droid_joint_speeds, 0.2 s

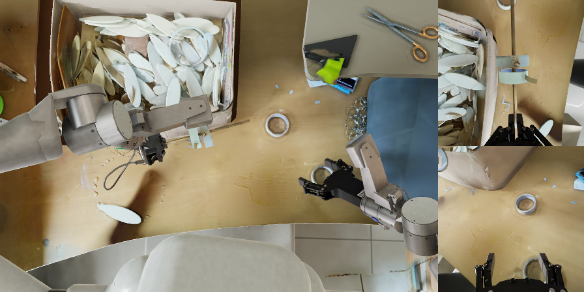R joints -60 57 20 -131 47 27 18, 257 -202 78, 43 58 -69, 58 -76 -28, 70. L joints 66 125 -59 -131 -89 58 -3, 292 118 168, 7 -25 -96, -96 -29 0, 4. Camera 106 1 1105, 19 1 -98, 3 -100 0

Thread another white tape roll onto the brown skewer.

[-0.62, -0.07, 0.30, -0.18, -0.94, -0.25, -0.24, 0.00, 0.00, 0.00, 0.00, 0.00, 0.00, 0.00, 0.00, 1.00]
